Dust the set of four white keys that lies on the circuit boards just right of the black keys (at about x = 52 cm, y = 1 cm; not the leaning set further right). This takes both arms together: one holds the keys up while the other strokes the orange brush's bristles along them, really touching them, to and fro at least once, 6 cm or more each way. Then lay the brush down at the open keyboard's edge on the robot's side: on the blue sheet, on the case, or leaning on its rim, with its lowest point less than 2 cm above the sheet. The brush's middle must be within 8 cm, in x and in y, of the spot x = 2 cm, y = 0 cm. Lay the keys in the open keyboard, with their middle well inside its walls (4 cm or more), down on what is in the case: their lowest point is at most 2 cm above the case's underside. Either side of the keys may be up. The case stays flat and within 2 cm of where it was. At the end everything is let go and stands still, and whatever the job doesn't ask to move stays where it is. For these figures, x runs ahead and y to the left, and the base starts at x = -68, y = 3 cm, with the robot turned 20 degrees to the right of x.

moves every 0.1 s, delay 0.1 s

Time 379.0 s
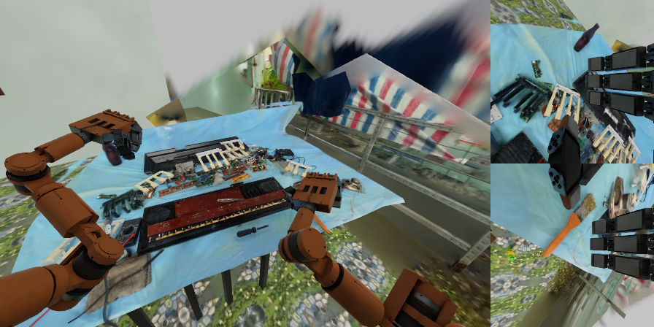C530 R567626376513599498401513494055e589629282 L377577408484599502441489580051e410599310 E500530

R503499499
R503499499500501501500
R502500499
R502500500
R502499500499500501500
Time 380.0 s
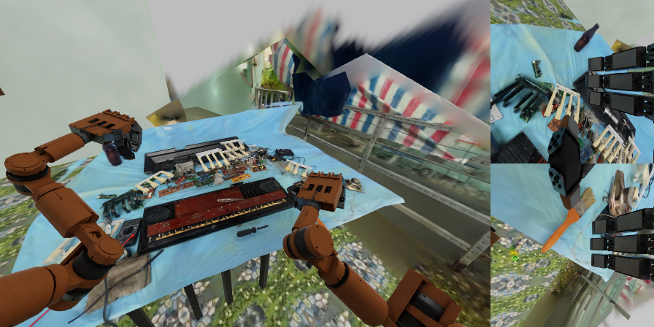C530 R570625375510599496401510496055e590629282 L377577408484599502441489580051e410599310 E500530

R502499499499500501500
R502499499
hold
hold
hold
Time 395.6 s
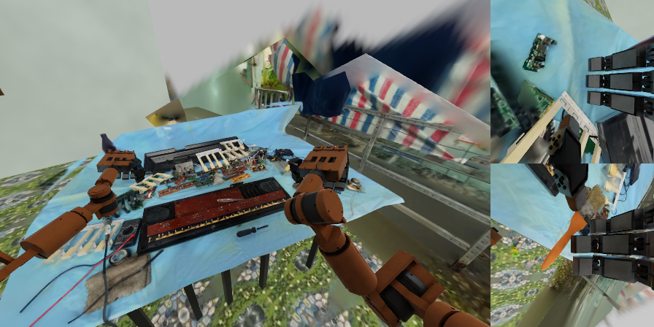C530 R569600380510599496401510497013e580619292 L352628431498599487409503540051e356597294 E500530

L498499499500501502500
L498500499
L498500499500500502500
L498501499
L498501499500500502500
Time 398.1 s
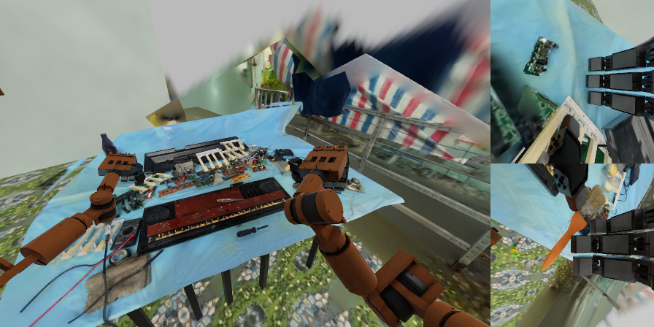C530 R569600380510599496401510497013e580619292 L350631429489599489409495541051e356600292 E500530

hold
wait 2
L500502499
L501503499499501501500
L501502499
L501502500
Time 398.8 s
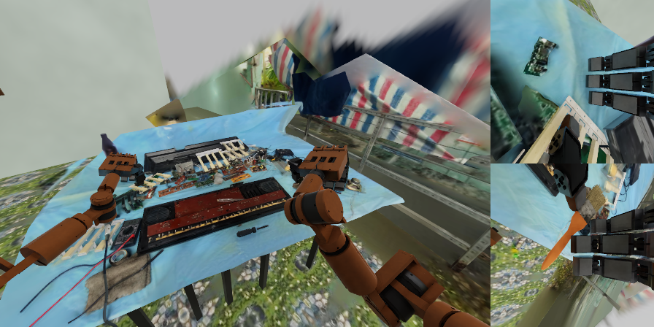C530 R569600380510599496401510497013e580619292 L350632429488599488409494541051e356600292 E500530

L500503500
L501502500
L500502500
L500503500
L500504500
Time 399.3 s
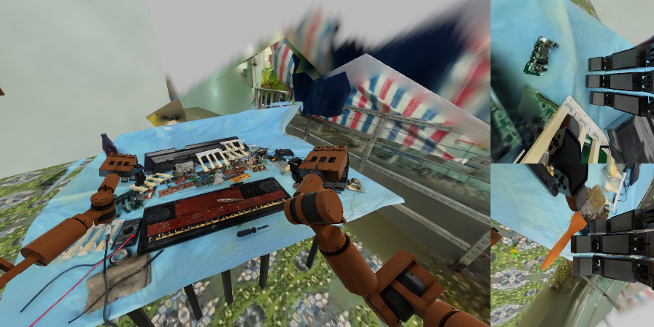C530 R569600380510599496401510497013e580619292 L350632429488599488409494541051e356600292 E500530

L500503499
L500502499
L500504500
L499504500
L499503499
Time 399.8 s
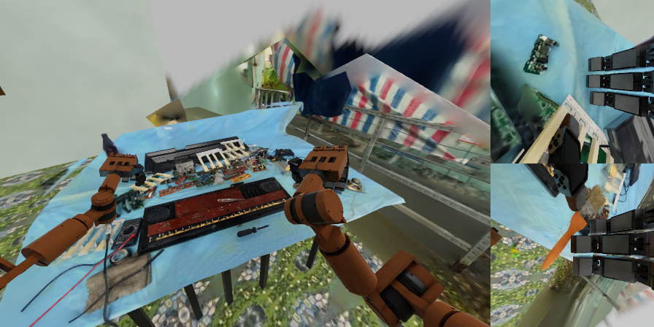C530 R569600380510599496401510497013e580619292 L351632429489599489409495541051e356601292 E500530

L499504499
L498505499
L500500500500500500500
L500500500
L499503499
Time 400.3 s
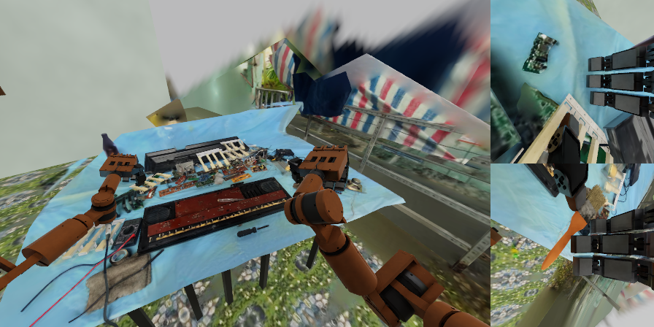C530 R569600380510599496401510497013e580619292 L351633430490599490409495541051e356601292 E500530

L499502499
L499502499
L499502499498500499500
L499502499497499498500
L499503499498499497495
L498504499499500497495
L498503499499500498500
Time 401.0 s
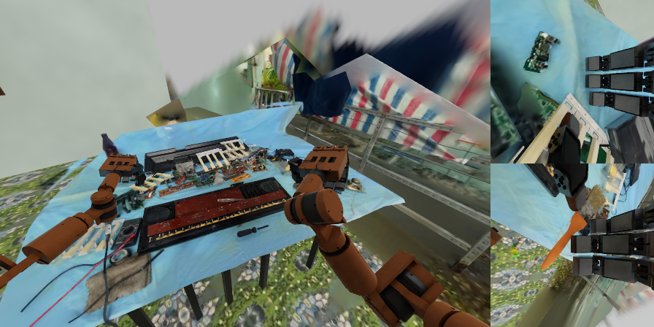C530 R569600380510599496401510497013e580619292 L351633430494599487409500541045e356600293 E500530

L498503499499500497500
L498504499498500497500
L499504499
L498504499
L498505499
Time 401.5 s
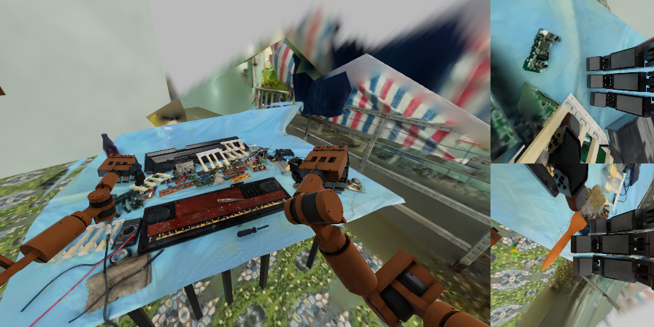C530 R569600380510599496401510497013e580619292 L351633430498599486409504541045e356599293 E500530

L498504499
L500500500500500500500
hold
L499502499
L499502499
L498501499
L497500499499499501500
L497500500
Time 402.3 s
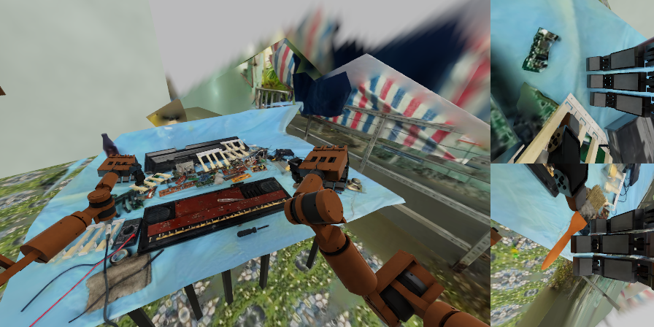C530 R569600380510599496401510497013e580619292 L351633430499599486409505541045e356599293 E500530

L496500500
L497500500
L497500500499500500500
L497500501
L497499501
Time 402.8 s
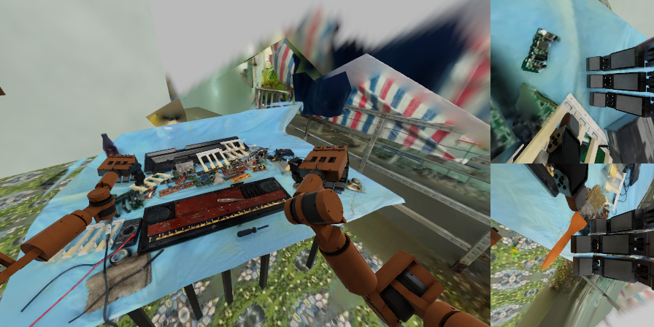C530 R569600380510599496401510497013e580619292 L351633430499599485409505541045e356598294 E500530

L497499500
hold
hold
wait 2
L499499501499500498500
L498499501498500497500
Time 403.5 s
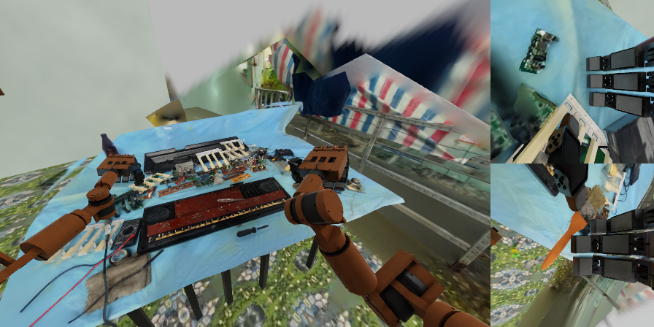C530 R569600380510599496401510497013e580619292 L350633430499599485409506541045e356598294 E500530

L498498501498500497500
L498498501498500497500
L498498501498500497500
L499498501
hold
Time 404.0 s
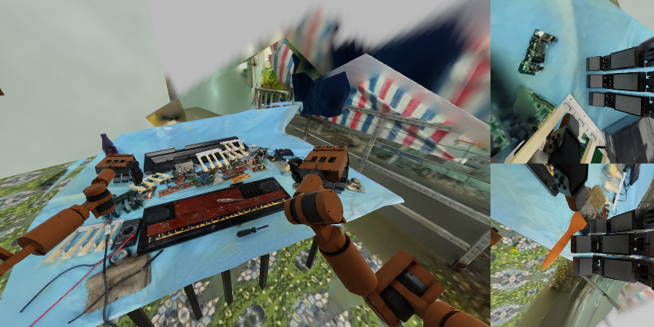C530 R569600380510599496401510497013e580619292 L349632431504598481410512541045e355594295 E500530

hold
hold
hold
R496500503499497499500 L501494500
R492500507498495498500 L501489499
R490500508498494498500 L502486499
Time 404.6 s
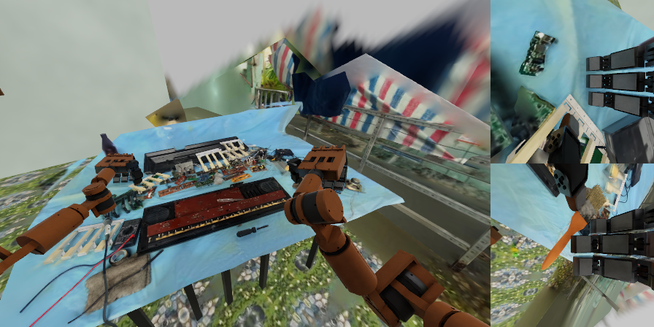C530 R567600381511599494401511493013e580619292 L349632430504598480409512541045e354593295 E500530

R492499506498495499500 L501489499
R494499505499497500500 L502489499
R495499504499497499500 L502487499
R495500504499497499500 L502485500
R494500504499497499500 L502485499
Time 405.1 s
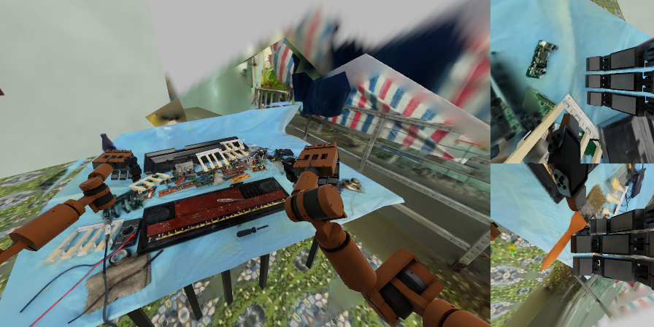C530 R564600383513599493402512486013e580618293 L349626429504598480409512541045e352590295 E500530

R495500504499497499500 L502485499
R495500504499497499500 L502485499
R495500504499497499500 L502485499
R497500503 L501491500
R496499503499498500500 L501491500499500499505
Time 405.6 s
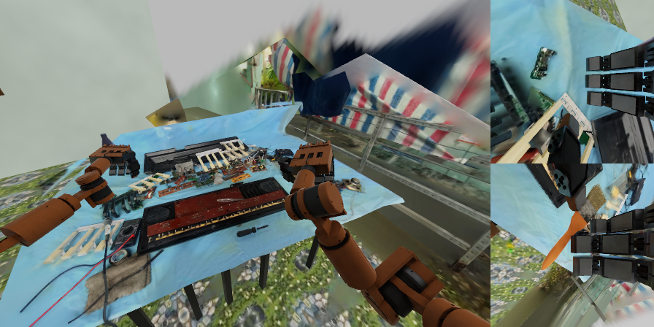C530 R561600385515598492403514481013e580617293 L350619429504598481409511541045e350585295 E500530

R495499504499497500500 L503488499499500499505
R495498504499497499500 L503483499
R495500504499497499500 L503484499
R495498504499496499500 L503484499
R495499505499496499500e504488492 L503485499e501483500
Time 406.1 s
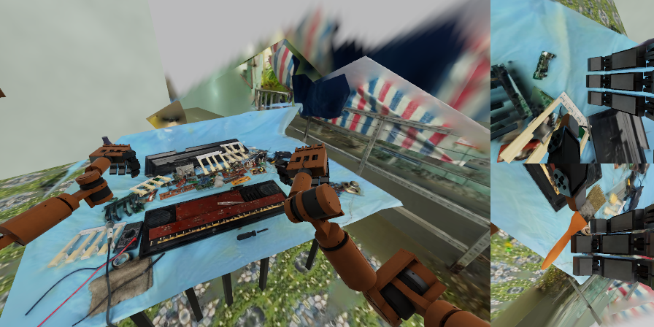C530 R561606389516598491404514476013e584621294 L354620430504598481409511540049e351585297 E500530

R496498504 L503486499
R495499503499497499500 L507489499499501499500
R494500504499496499500 L510491500
R493498505498496499500e501493502 L511489500500501500500e502498501
R494499506498497499500 L512490500
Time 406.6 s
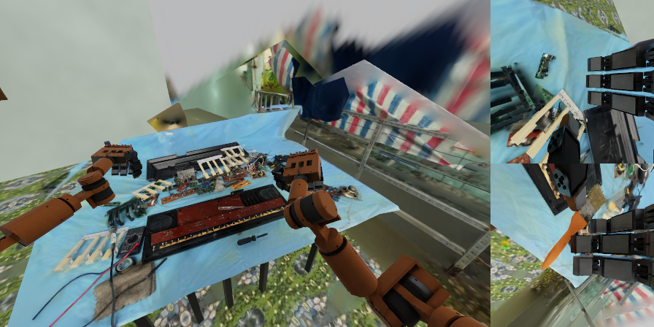C530 R555613391519598491406515468013e584622291 L353619427504598481409511540049e350585294 E500530

R493499506499496499500 L512491499499502499500
R494499504499497499500 L510492499
R495497503499497499500 L510494500
R495499504499497499500 L514498501499501500500
R495499504499497500500 L516499500499502500500
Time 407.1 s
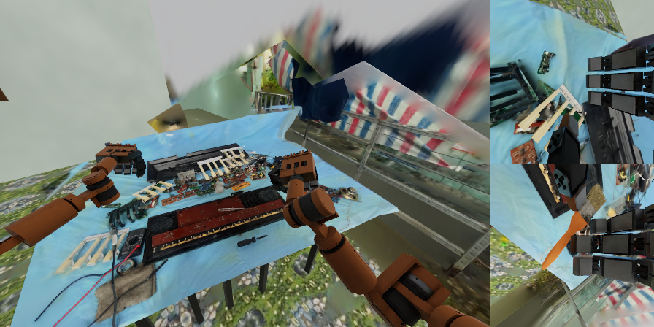C531 R551618391521597489408516464013e581625289 L360621430503598481411511544049e349591297 E500530

R495500504499497500500 L515498500
R495499504499497499500 L514498500500502499500e508509502
R495499504499497499500 L515498500
R495499504499497499500 L515499500
R497499503 L510499501
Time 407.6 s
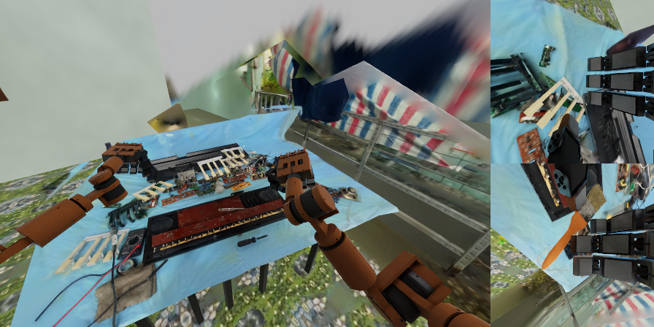C531 R548618393523597488410517459013e582624290 L367621429503598482412511546049e351594298 E500530

R497499503500498500500 L510500501500501500500
R496500503499497500500 L513499500500502500500
R495500504499497499500 L515499500
R495499504499497499500e496499499 L515499501501501500500e509509502
R495499504e495500498 L515499501501502500500e510510501
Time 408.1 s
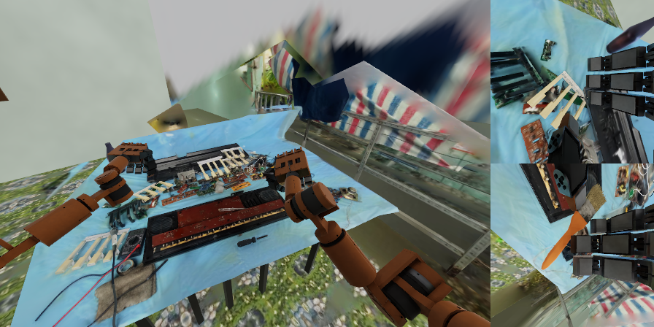C531 R547618395525596488412517455013e582623291 L373620430502598482413511548049e354595300 E500530

R495499504499498500500 L515501500
R495499503499497499500 L515500500
R495500503499497499500 L513499501500501500500
R496499503499497500500 L513499501500502500500
R496499504499497499500 L514499500
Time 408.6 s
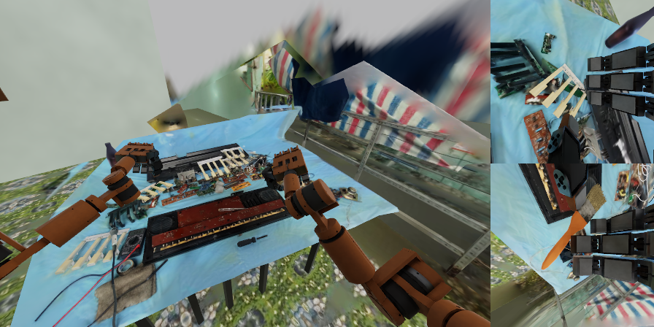C531 R544618397527595487415517450013e581623292 L381621430502598482414511550049e359598301 E500530

R495499504 L514499500501502500500
R495499504500497500500e496500499 L516500501e510508501
R495499504499497500500 L515500501e511508502
R495499504499497499500 L515500500500501499500
R495499503499497499500 L515499500500502500500
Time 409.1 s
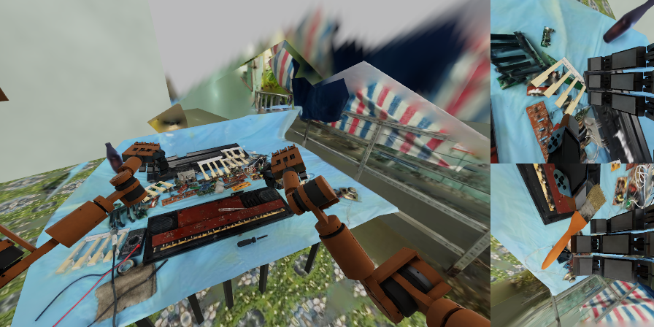C531 R543618399529595487417518447013e581622293 L388621430501598483415510552049e362600302 E500530

R496499503 L513499500
R496499503499498500500 L513499500500501500500
R495499504499497499500 L514499501501502500500e510507501
R495499504499497499500 L515500501e511508501
R495499504499497499500e496500499 L516500500
